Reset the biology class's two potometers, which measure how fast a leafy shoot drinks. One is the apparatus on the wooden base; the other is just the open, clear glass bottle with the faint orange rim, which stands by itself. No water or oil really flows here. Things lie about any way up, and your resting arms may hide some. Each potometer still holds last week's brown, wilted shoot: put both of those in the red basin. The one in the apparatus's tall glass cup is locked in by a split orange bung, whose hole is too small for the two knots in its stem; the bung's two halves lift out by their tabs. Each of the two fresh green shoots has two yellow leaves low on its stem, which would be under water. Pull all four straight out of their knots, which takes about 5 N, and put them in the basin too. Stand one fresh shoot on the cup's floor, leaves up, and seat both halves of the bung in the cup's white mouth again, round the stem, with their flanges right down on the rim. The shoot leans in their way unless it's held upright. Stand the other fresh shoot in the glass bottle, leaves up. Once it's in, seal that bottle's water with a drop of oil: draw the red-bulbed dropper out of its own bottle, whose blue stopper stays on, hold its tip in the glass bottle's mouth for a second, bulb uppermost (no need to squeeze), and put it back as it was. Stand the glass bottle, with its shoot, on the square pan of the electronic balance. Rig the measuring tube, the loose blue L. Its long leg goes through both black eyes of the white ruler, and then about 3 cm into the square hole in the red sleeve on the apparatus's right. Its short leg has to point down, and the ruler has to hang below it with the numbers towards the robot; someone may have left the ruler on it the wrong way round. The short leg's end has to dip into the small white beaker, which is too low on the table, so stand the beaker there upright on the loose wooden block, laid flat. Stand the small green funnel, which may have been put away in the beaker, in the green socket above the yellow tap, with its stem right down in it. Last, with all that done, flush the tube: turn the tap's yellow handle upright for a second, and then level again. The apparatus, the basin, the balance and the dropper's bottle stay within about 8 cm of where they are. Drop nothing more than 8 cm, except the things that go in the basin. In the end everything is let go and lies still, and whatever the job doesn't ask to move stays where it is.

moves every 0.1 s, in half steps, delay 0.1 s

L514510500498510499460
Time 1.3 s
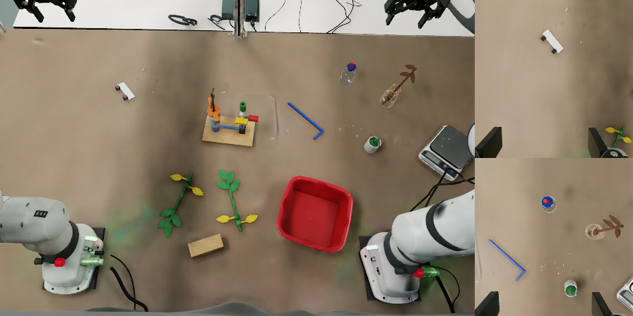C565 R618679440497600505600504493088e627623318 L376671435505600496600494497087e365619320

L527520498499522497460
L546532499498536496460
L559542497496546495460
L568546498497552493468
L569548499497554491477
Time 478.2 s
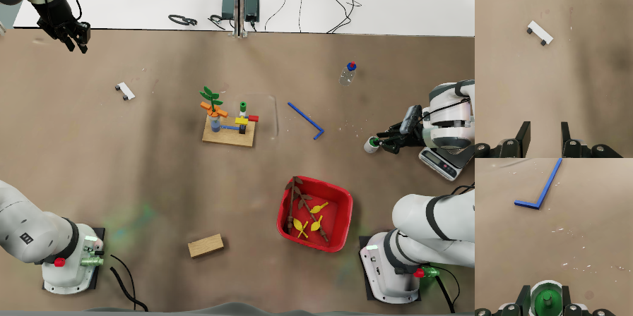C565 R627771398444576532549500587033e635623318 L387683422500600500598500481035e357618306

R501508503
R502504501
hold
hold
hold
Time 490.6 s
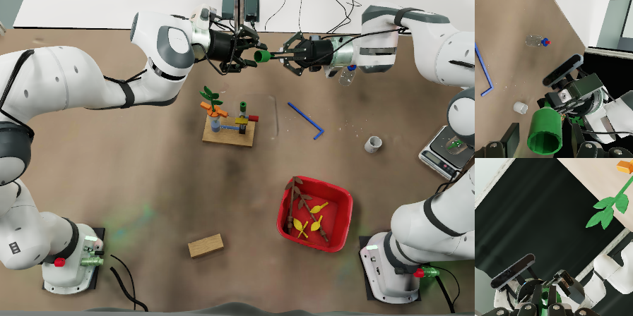C565 R523692425401496488506567426009e626631338 L518687419584550522543414528057e389624322

L502500501498500499460
L500500500498500499460
L500500500498500499460
L500500500500500500460
L500500500500500500464
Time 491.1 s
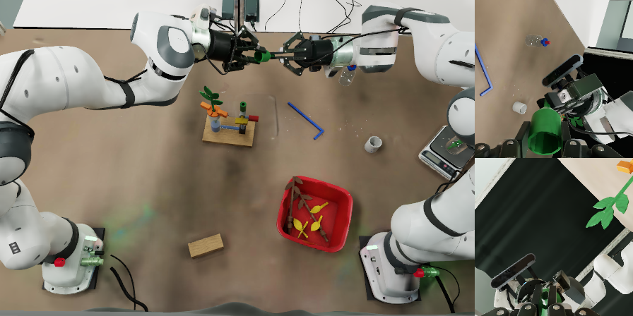C565 R524692425401496488506567426009e626631338 L518687420584550522543414529035e390624322

L500500500500500500466
L500500500500500500466
L500500500500500500466
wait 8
R498500499500500500524
R498500499500500500524
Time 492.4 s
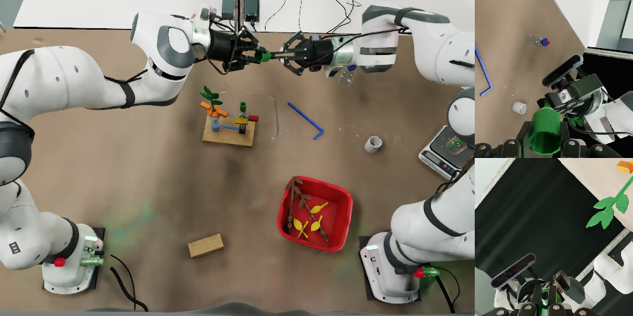C565 R524692425401496488506567426010e626631338 L518687420584550522543414529034e390624322

R498500499500500500523
R500502500500500500514
R503502502500502500505
R503502502
R503502502
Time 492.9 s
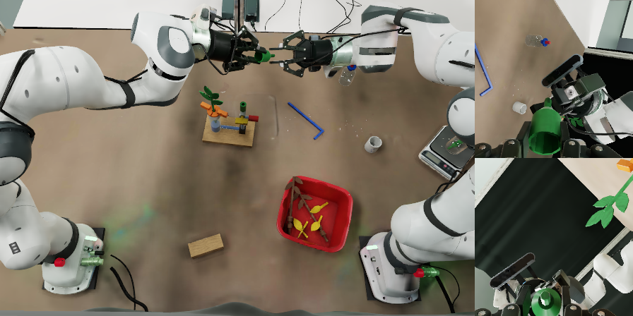C565 R523692425401496487507567426033e626631338 L518687419584550522543414529034e390624322

R503502502
R503502502
R503502502
R503502502
R503502502
R503502502
R503500502
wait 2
R530500505 L495508497492500509490
R558502509 L490518494483502515490
R558500506 L490518494483502515490
R571500500 L487528491474502522490
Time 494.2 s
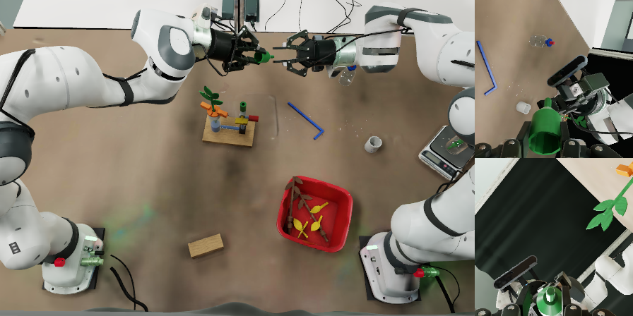C565 R527693427401496489505567426033e627631338 L518687419582553521546417531034e390624322

R576500497 L481538488467502529490
R558500492501494498500 L479546484461502534490
R535498489501494498500 L476550485458500540490
R512498484501494498500 L476552485459498542490
R500496481501494498500 L477552488460496543490
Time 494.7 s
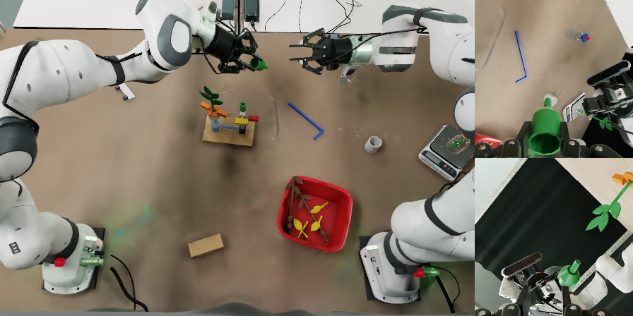C565 R538693429401495491504567426033e630631338 L515693417573567510558431543034e390625324

R499496483501494498500 L477552488461494546490
R499498483501494498500 L479552489463494547490
R499498483501494498500 L479552489464494548490
R499498483501494498500 L478552490466492549490
R498498484501494498500 L475552494468492553490
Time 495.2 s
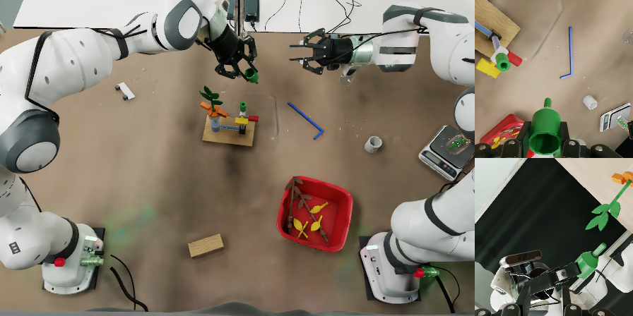C565 R538693429401495490504567426033e630631337 L510702413552585490572463558034e397630331

R498498484501494498500 L474552495470492554490
R498498484501494498500 L478552500477492547490
R498498484501494498500 L482550505484494540490
R498498484501494498500 L484546506489494531490
R499498487 L482534505494496525490
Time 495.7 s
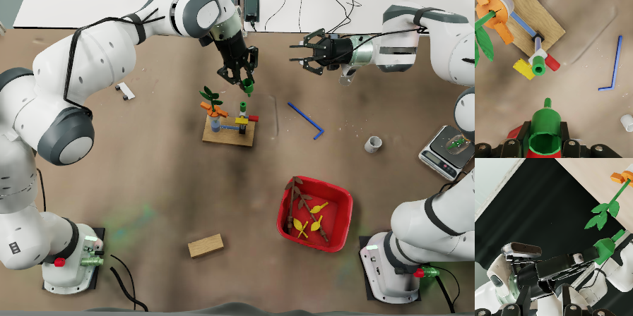C565 R538693428401496490505567426033e630631337 L508711411531592476577491564034e406639338

R500498493 L482526505495496518490
R500500496 L481520504497496515490
L479518503499496513490
L477518502500496512490
L477518502500496512490
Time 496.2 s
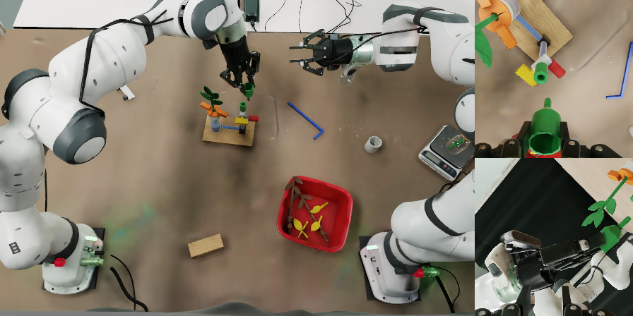C565 R538693427401496488506568427033e630631337 L509716412527593474577496564034e410643341

L480518501501496510490
L480516501501498510490
L480512501501498510490
L480508501501498510490
L481506500502498508490
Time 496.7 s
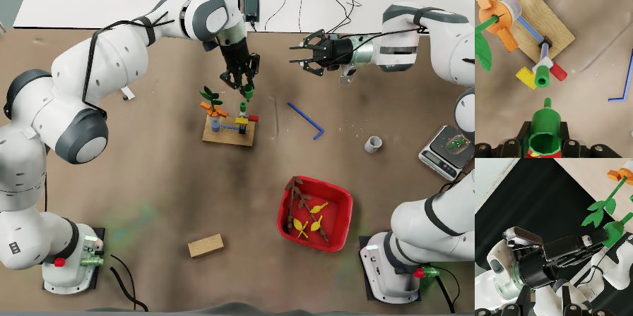C565 R538693427401496488506568427033e630631337 L508718412526593473577497564034e410644341

L481504500502498508490
L480504501502498508490
L480504501502498508490
L480504501502498508490
L481504500502498508490
L481504500502498508490
L484502499500498507490
L485502497500498507490
L485502497500498507490
L485502497500498507490
L485502497500498507490
L485502497500498507490
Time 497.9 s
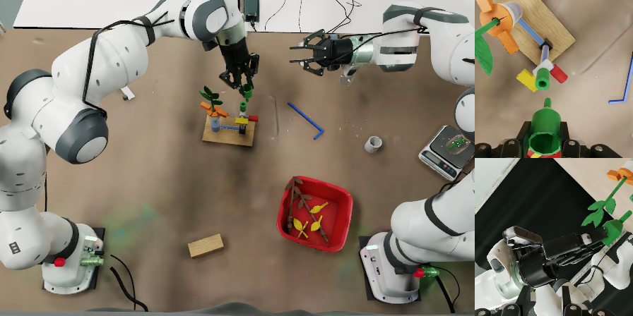C565 R538693427401496488506567426033e630631337 L508718412525593474577497564034e410644341

L487502494500498507490
L492500495
L494500494
L496498495
L496498495
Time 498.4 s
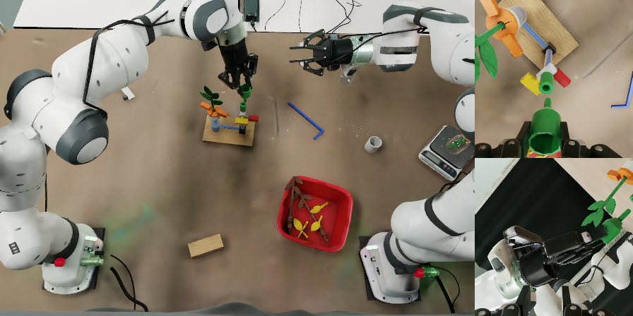C565 R538693427401496488506567426033e630631337 L506719412523594475576499565034e411644341

L496498495
L496498495
L496498495
L496498495
L498498496
L498498496
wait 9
L498504499
L497512501502500501490
L497512501
L499518502503500502490
L499520502
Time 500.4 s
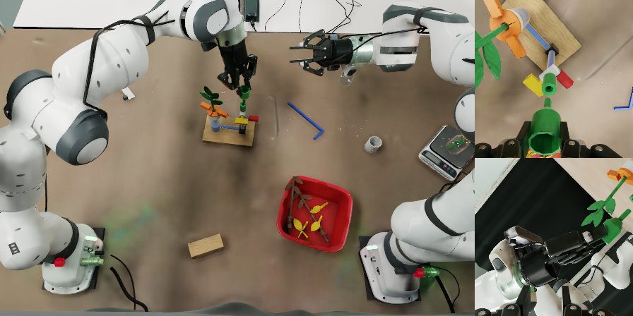C565 R538693427401496488506567426033e630631337 L505719412521594475576500565034e411644341

L501520503
L503522507504500500490
L503524509506500502490
L505520510507498500490
L508518510506498499490
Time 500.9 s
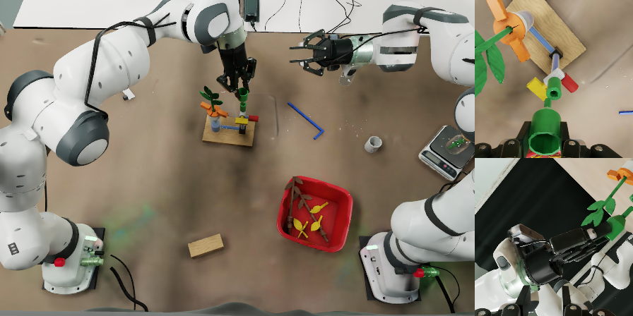C565 R538693427401496488506567426033e630631337 L504722411519595475577502564034e411644340

L508514510
L508510510
L507510512
L510510511
L510510511
L510510511
L510510511
L510510511
L507508507
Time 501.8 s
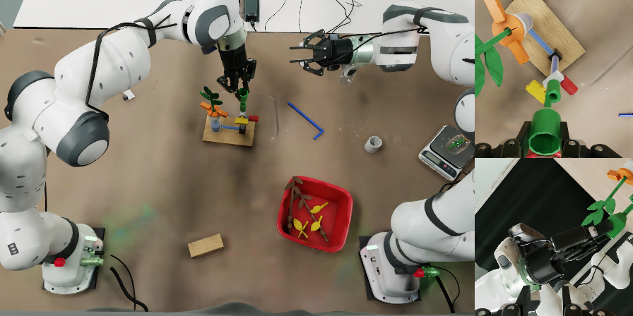C565 R538693427401496488506567426033e630631337 L504723412519595476576501565034e411644340

L507506504
L503504502
L503502502
L503502502
L503502502
L503502502
L503502502
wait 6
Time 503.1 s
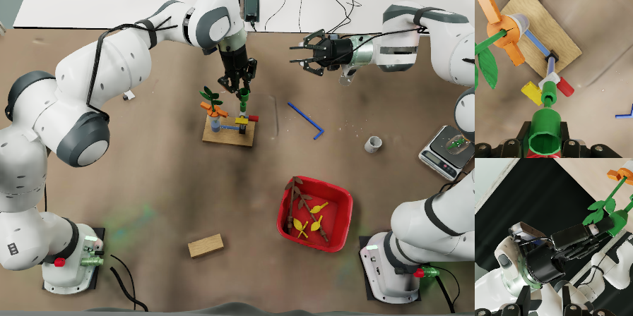C565 R538693427401496488506567426033e630631337 L505724412520595477576500565034e412644340

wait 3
L503502499
L504504498
L505508496
L503510495
L503514495
L503516495
L503520495
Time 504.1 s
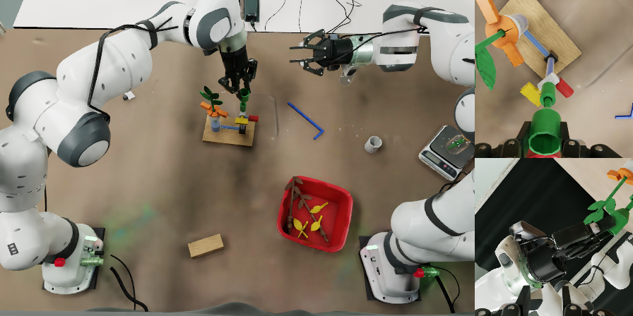C565 R538693427401496488506567426033e630631337 L505724412520595477576500565034e412644340

L503524495
L503520495
L504512493
L504506493
L504502493
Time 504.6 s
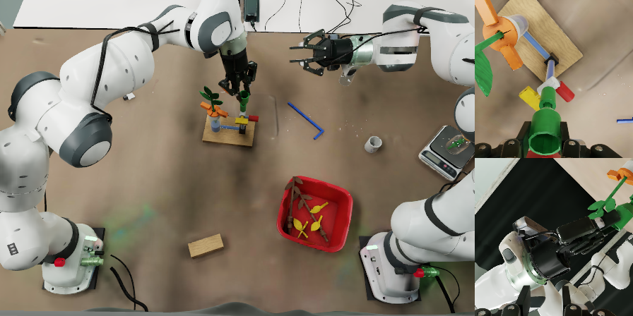C565 R538693427401496488506567426033e630631337 L505727412519596477576501566034e412645340

L504502493
L504502493
L504502493
L503500495
L503500495
L503498495
L503498495
L503498495
L503498495
L503504495
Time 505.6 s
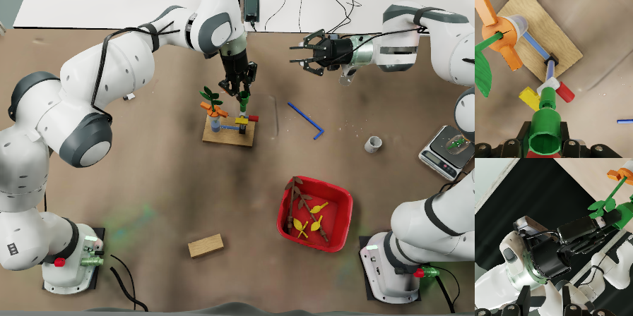C565 R538693427401496488506567426033e630631337 L505728412519596478576500565034e412645340

L503512495
L503510495
L503514495
L504516493
L504514493
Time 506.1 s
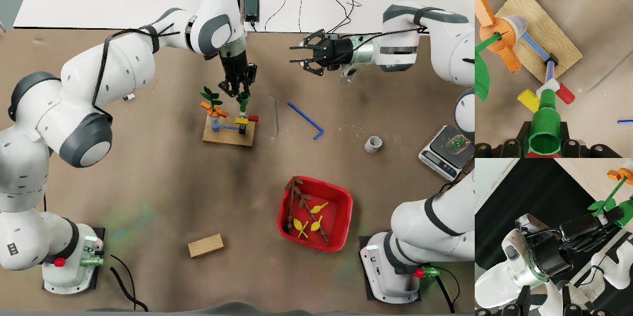C565 R538693427401496488506567426033e630631337 L505729412519595477576500565034e412645340

L504516493
L504520493
L504522493
L504522493
L504522493
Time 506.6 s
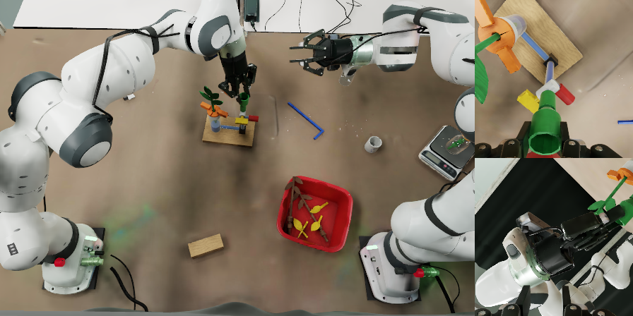C565 R538693427401496488506567426033e630631337 L505730412520595477576500565034e412645340

L504522493
L504522493
L504522493
L504522493
L504522493
L504522493
L504522493
L504522493
L504522493
L504522493
L504522493
R498486496509498497536 L504522493500500500522
R495472490520498494536 L504522493500500500522
R492454483534496488532 L504522493500500500522
R493442474545494481524 L499518497501500503515
R493436467552494479515 L494508506501500503507
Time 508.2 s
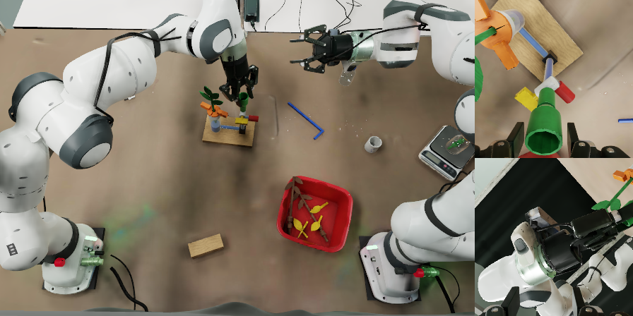C565 R537689427401498486508573432059e629630335 L507732411521595477576499565052e413645339

R492438464556496476506 L491500511
R489450457556496476500 L486476517
R488462452556494476500 L481454521
R485478443555492478500 L478434526
R482490439555492478500 L472418525
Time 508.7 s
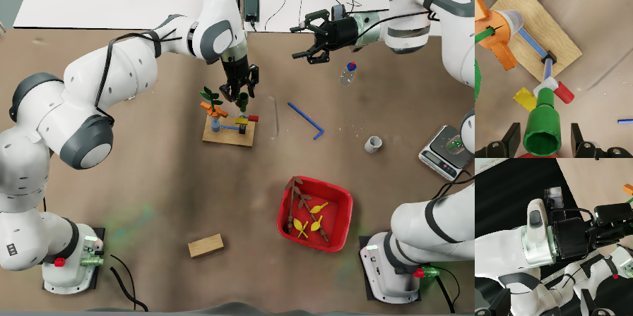C565 R535677421402514483520589459070e626625323 L507731412521595478576498565056e413645339

R479508429555490478500 L473434516
R480520420555490478500 L476454511
R478532412555488478500 L478476508497500505500
R478540408553486477500 L481488504496500507500
R479548403553486477500 L481490504496500507500
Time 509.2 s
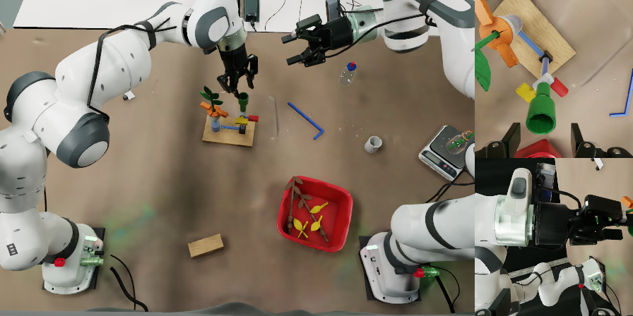C565 R529675410406529481531594490070e622622311 L506723414522595479576497565056e412644339

R479554403553484477500 L481490504496500507500
R490546427540490483500 L481488507497500505500
R492550428540490483500 L481488507497500505500
R493554426542486482500 L481488507497500505500
R498550440536488485500 L481488507497500505500
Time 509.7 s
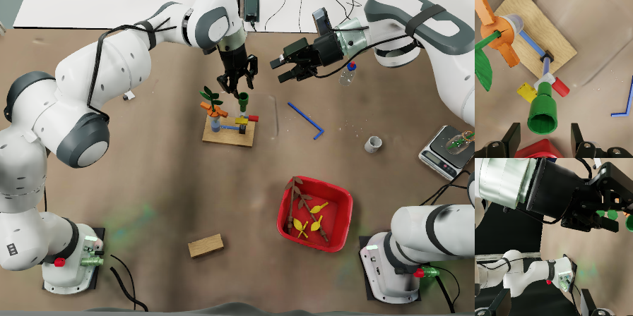C565 R523679397411541481539591514070e619620299 L506724413522595478576497565056e412644339

R493552434537486483500 L481488507497500505500
R492554428540484483500 L482488505497500505500
R496550440534488484500 L486490507
R493554434537486483500 L491494506
R492558428540482483500 L495496504
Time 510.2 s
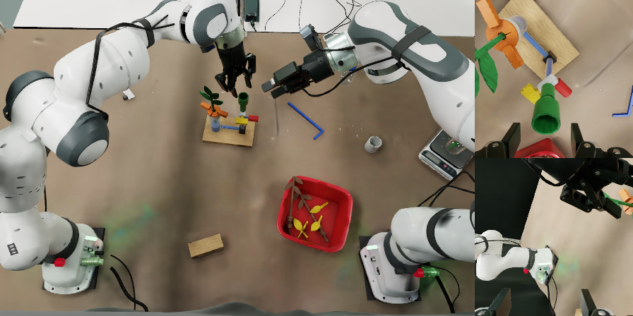C565 R518684385416550480542584535070e618621290 L504722414521595477576498565056e411644340

R497554441536484485500 L496498502
R496558436537482483500 L496500502
R496560433540480483500 L496500502
R500556445534484484500 L496500502
R497558441535482482500e503514443 L496500502
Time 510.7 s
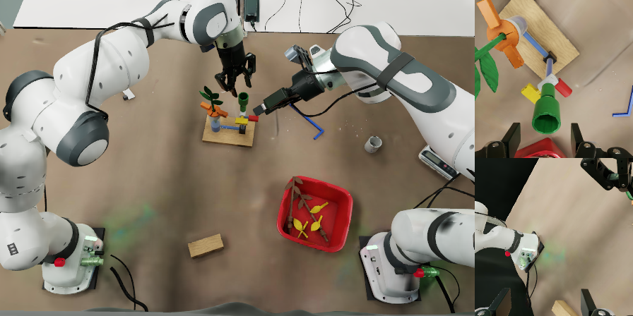C565 R513690373422559480542573554070e617622281 L504722414521595477576499565056e411644340

R495562437538478482500e503514443 L496500502
R500556448533480486500 L495500504
R496560443534478484500 L497502505
R497564441537476483500 L498502506
R500558452531480484500 L500504504
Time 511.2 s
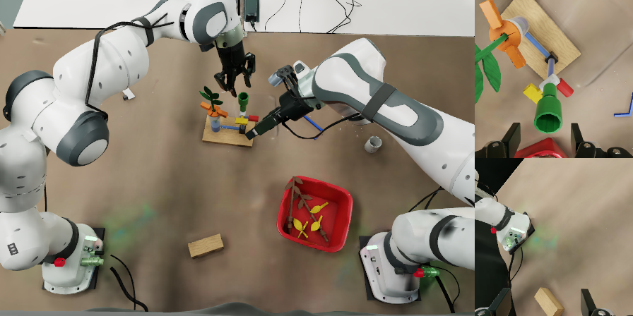C565 R508698360430569481537559572070e617624274 L504722414521595477576499565056e411644340

R499562447534478484500 L500504504
R498566444534474484500 L500504504
R503560454531476484500 L500504504
R500564452531474484500 L500504504
R498566451534472484500 L501502503
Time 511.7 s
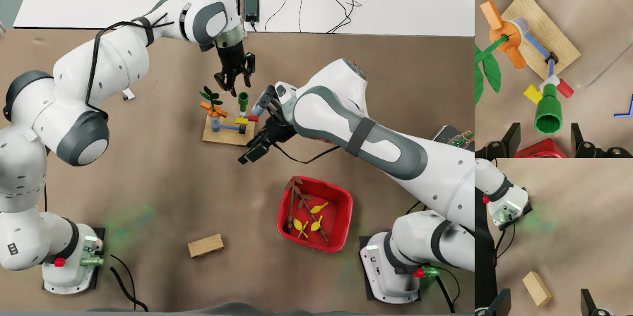C565 R503706347438576481529545585070e617625270 L503722414520595477576499565056e411644340

R501560458530476486500
R499564454530474486500
R498568451531470484500
R500562462529474485500
R497566457529470485500
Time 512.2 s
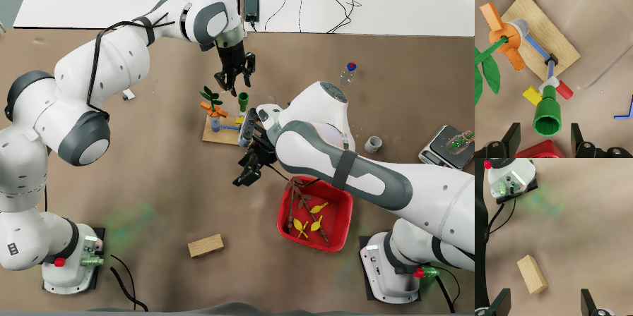C565 R499713337446582482518532593070e617626267 L503722414520595477576500565056e411644340

R493568455529468485500e490500505
R495562463525470487500e489498510
R490566460523470486500
R485570460523468486500
R483566463520470487500
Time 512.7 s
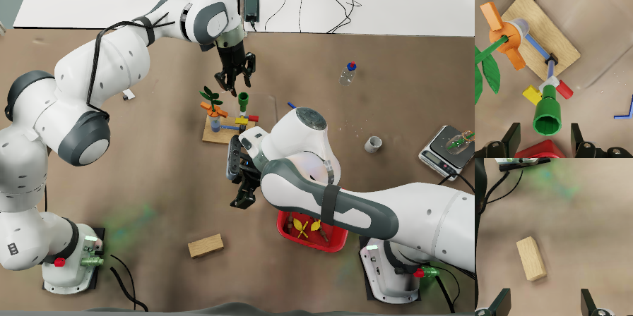C565 R496724325457589485503517598070e615627267 L504722414520595477576500565055e411644340

R481572464520468487500
R481576466519468489500
R481572474516472489500
R481578474515472491500
R480582475513474491500
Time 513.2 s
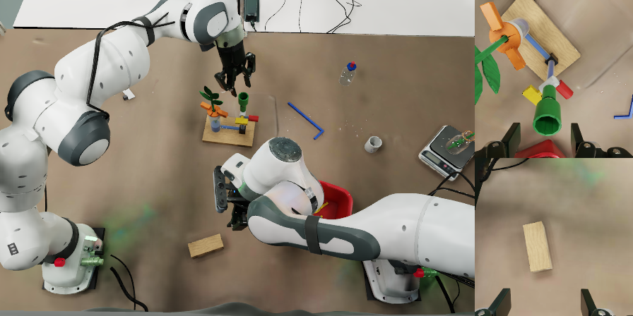C565 R493736314467594489486507599070e611626271 L504722414520595477576500565055e411644340

R485564486510480495500e462494559
R489568488508482495500e457496556
R489572488505484496500
R492560495505488496500
R494560498505488496500
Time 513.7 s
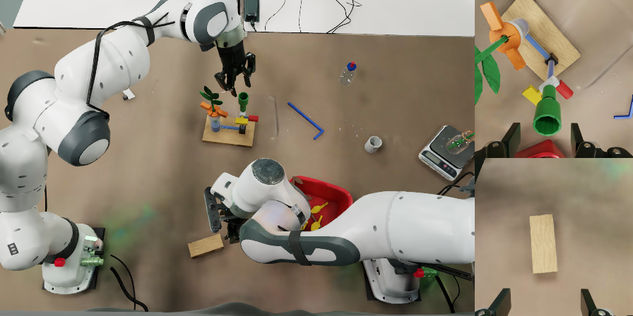C565 R490747309471595490476503597070e604626277 L504722414520595477576500565055e411644340

R494558501507488497500
R496560502507488497500
R499554509508492498500
R499552513508492498500
R499548513508494498500
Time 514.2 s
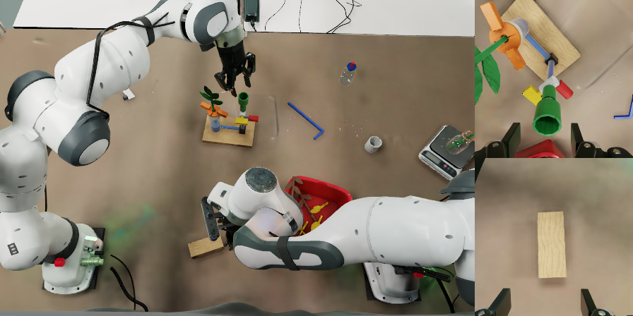C565 R489755306474596488472504596070e598628278 L504722414520595477576500565055e411644340

R499546516508494498500
R499544516508494498500
R499542516508494498500
R499540516508494498500
R499540516508494498500
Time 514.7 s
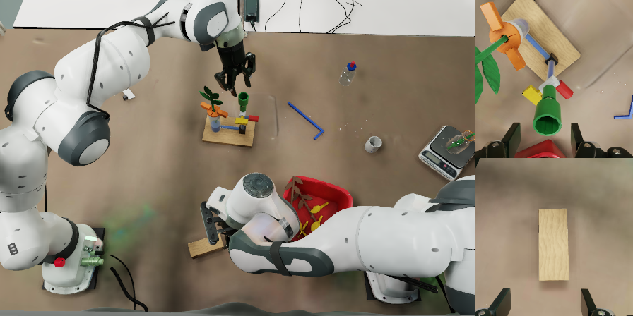C565 R489761304475596489470503595070e594630275 L504722414520595477576500565055e411644340

R501536517508494498500
R500532519507496500500
R501526520507496500500
R501524520506496499500
R501522520506496499500
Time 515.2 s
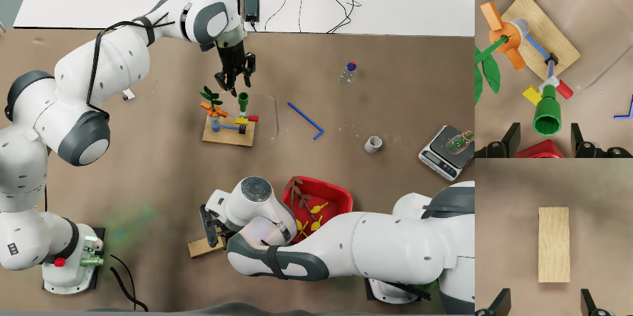C565 R489763304475596490469502595070e592632273 L504722414520595477576500565055e411644340

R503520518
R503520518
R504522517
R504522517
R504522517
R504522517
R505522518
R504518517
R501512513
R498508506
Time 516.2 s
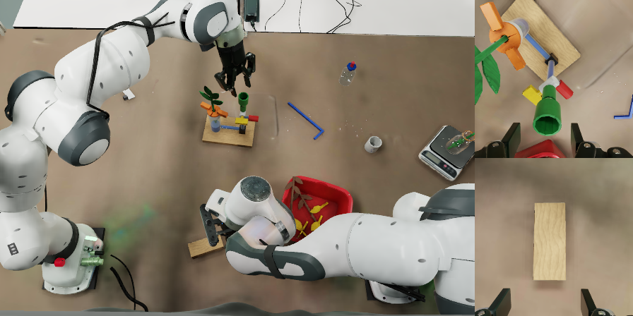C565 R489765306476597491467501595070e591633272 L504722414520595477576500565055e411644340

R498506503
R500506504
R500504504
R500504504
R500504504
R500504504
R501504506
R501504503
R501504503
